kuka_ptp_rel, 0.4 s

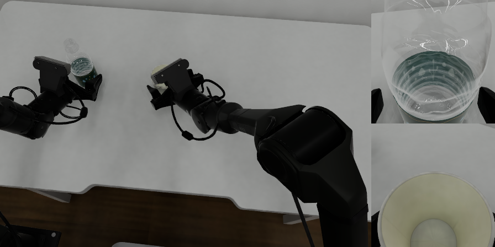R joints 42 131 -73 2 -22 -3, 433 57 50, 65 54 -53, 64 -77 0, 81. L joints 5 117 -36 17 -53 -4, 433 277 59, 88 -18 -44, -20 -98 0, 86. Camera 36 -35 694, 40 4 -92, 9 -100 0

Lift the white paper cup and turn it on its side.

R: PTP_REL {A1 0.17, A2 0.08, A3 0.00, A4 0.22, A5 0.08, A6 -0.27}
R: GRIP(65.3)
L: PTP_REL {A1 0.17, A2 0.00, A3 0.08, A4 0.12, A5 0.07, A6 0.12}
L: GRIP(86.3)
